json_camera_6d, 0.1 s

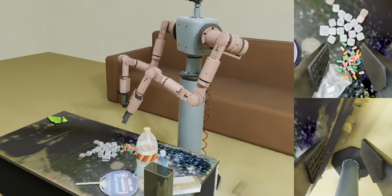R -165 40 2134, -4 99 16, 15 -15 98, 50. L -132 128 1735, -46 81 36, 1 -40 92, 44. Camera 943, 0 -94 -34
{"right": {"position": [-0.165, 0.040, 2.134], "rotation": [-0.987, -0.060, 0.147, 0.154, -0.149, 0.977], "gripper": 0.050}, "left": {"position": [-0.132, 0.128, 1.735], "rotation": [-0.886, -0.428, -0.178, 0.010, -0.401, 0.916], "gripper": 0.044}}

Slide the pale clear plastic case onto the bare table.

{"right": {"position": [-0.163, 0.047, 2.127], "rotation": [-0.981, -0.074, 0.182, 0.190, -0.136, 0.972], "gripper": 0.050}, "left": {"position": [-0.138, 0.136, 1.748], "rotation": [-0.876, -0.447, -0.178, 0.019, -0.403, 0.915], "gripper": 0.044}}
